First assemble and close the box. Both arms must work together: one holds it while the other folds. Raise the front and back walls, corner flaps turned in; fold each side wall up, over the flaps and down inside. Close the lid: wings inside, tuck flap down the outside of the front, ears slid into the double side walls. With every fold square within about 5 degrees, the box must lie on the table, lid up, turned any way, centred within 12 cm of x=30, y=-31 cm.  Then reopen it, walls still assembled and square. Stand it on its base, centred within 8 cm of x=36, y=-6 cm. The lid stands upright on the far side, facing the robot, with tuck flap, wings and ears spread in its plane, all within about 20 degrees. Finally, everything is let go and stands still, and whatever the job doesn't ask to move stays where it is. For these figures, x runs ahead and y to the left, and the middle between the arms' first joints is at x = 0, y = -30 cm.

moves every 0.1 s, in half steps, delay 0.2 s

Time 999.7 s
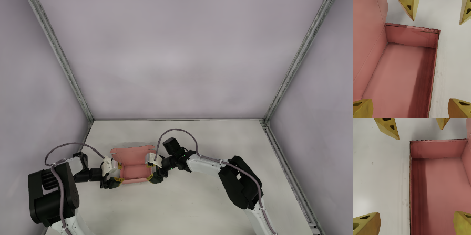C547 R463700351415552489489503599059 L435700350581551530533503406059

L507504486491500497500
L507504486491500497500
L507504486491500497500
L507504486491500497500
R503500501498516497500 L507504486491500497500
R503498501494530494500 L507504486492500495500
R504496507494546490500 L506504487492500495500
R496490512495554489500 L505504490493500497500
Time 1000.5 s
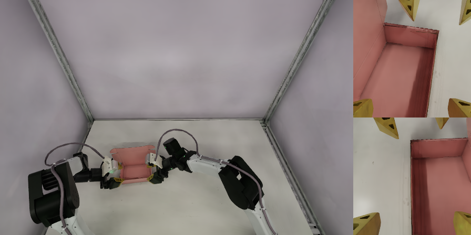C547 R464700350415552490491505600059 L435699350581551529533501406059

R493490514495558489495 L503504491
R496492517495560489495 L505504492
R502496522494562487494 L503504493
R506498525496564486500 L503504493
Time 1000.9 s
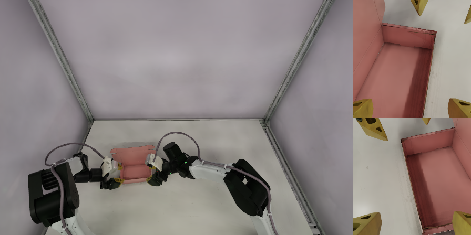C547 R464698348418557505512509599057 L436699349581551528533500406059

R509496525496564486500 L503504493
R512496523495564484500 L503504493
R517498522495566484500 L503504493
R521502522492566484500 L503504493
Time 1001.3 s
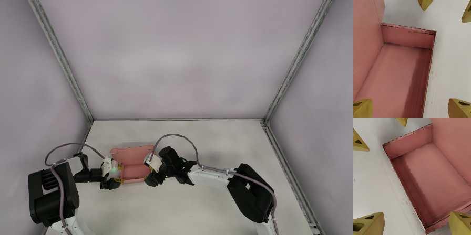C547 R464697348423561521534511594053 L436699349581551528533499406059

R519502526494566483495 L503504493
R518500531494566483495 L502504496
R510494538496566483494 L502504496
R509504537496568483500
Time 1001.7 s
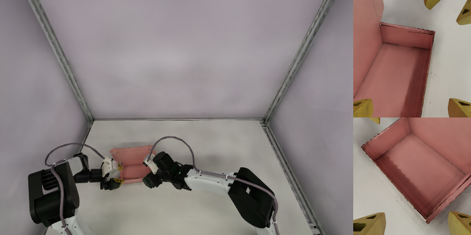C547 R465698348435567535557512581050 L436700349581551528533499406059

R513526532493568478500
R519556526488566474500
R526574522486566471495
R531572518487566468495
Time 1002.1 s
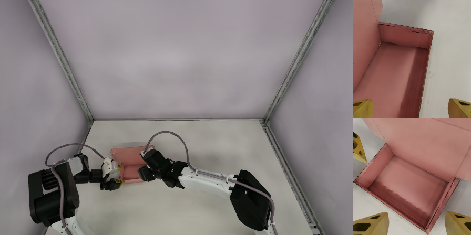C547 R462689352448568551578513561045 L436700348582551528533498406059

R530564517489566469495
R530556514491566468500
R536556508492560469500
R542560506491556468500
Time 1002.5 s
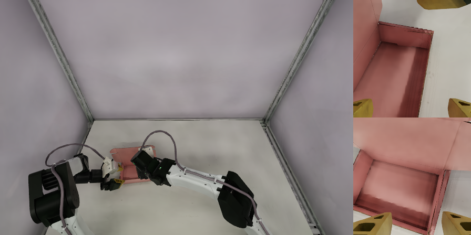C547 R461691354467575557592513537039 L436700348582551528533498406059

R549564502494540468500
R546562501497528469500
R546560497499518469500
R532550501503512475500
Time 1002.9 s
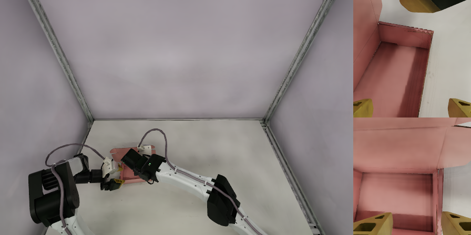C547 R460692356481579558598511517039 L436700348582551528533498406059

R525546503505510478500
R521544503506508480500
R519544504506508480500
R519544504506508480500
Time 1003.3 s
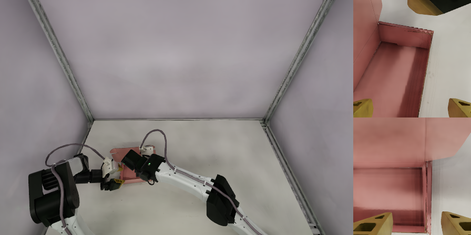C547 R462694355485581557599508513039 L436700348582551528533498406059

R519542504506508480500
R519544504506506480500
R519542504506506480500
R519544504506506480500
R519542504506506480500
R519544504506506480500
R519544504506506480500
R519544504506506480500
R519542504506506480500
R519542504506506480500
R518540503504506481500
R515534502505506482500
R514530503505506485500
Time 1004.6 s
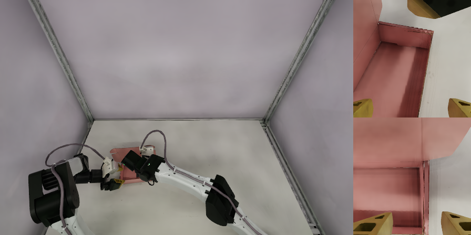C547 R463695356487581558599507512039 L436700348582551528533498406059

R512528504505504485500
R512526504506504487500
R512526504506504487500
R512526504506504487500
R512526504506504487500
R512526504506504487500
R511526502504504488500
